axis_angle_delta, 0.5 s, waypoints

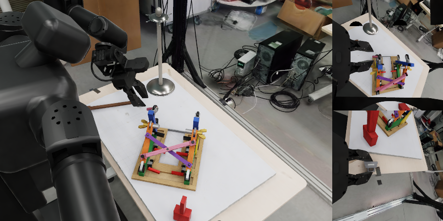R 251 -405 6, 49 18 -85, 0 -98 -21, 43. L 350 123 210, 42 -8 -90, -70 -67 -27, 35. Camera -52 -630 977, 40 59 -70, 83 -56 0

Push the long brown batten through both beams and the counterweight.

right position: 0.3 0.0 2.8; rotation: 0.15 -0.98 -0.12 0.6; gripper: 0.0
left position: -1.6 2.1 -1.1; rotation: -0.79 -0.31 0.54 2.8; gripper: 7.2
